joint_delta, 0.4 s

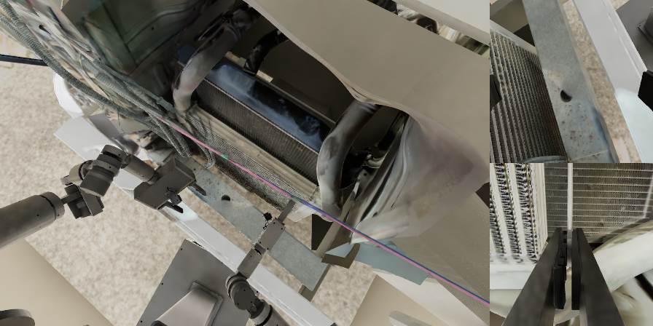R joints 120 -88 -143 -85 -64 82 -18, 506 -151 304, 98 -18 0, 0 0 100, 3. L joints 52 74 -50 -112 -52 99 48, 370 153 285, -1 -58 -82, -82 47 -33, 96. Camera 322 -74 1118, 29 14 -95, 45 -89 0

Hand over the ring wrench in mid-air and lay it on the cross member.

R500500500500500500500497 L420512634589546314305500
